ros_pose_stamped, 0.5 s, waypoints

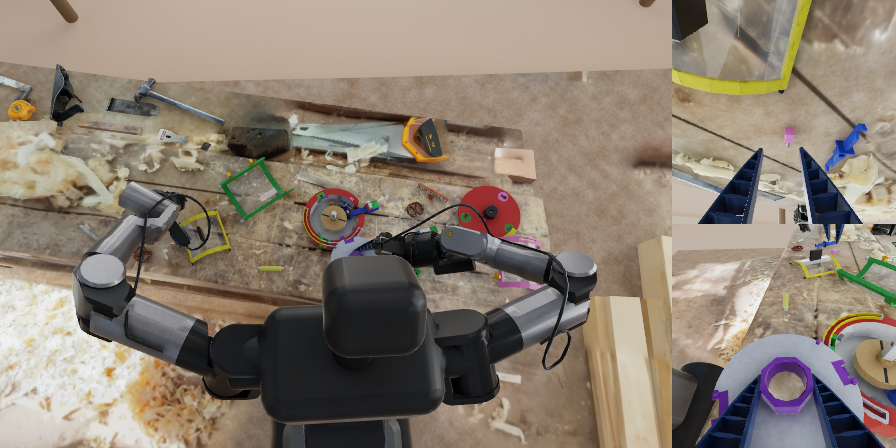R 253 -48 97, 1 86 -50, 100 -1 0, 45. L 438 497 61, 30 19 -93, -56 83 -1, 33. Camera -14 33 1271, 30 -2 -95, -5 -100 1
right_pose: {position: {x: 0.2530, y: -0.0485, z: 0.0972}, orientation: {x: -0.617, y: -0.609, z: -0.353, w: 0.351}}
right_gripper: {position: 0.0447}
left_pose: {position: {x: 0.4375, y: 0.4971, z: 0.0614}, orientation: {x: -0.288, y: 0.940, z: 0.050, w: 0.175}}
left_gripper: {position: 0.0333}

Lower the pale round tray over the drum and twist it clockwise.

right_pose: {position: {x: 0.3336, y: -0.0174, z: 0.1280}, orientation: {x: -0.609, y: -0.617, z: -0.353, w: 0.351}}
right_gripper: {position: 0.0000}
left_pose: {position: {x: 0.4375, y: 0.4971, z: 0.0612}, orientation: {x: -0.287, y: 0.940, z: 0.050, w: 0.175}}
left_gripper: {position: 0.0337}
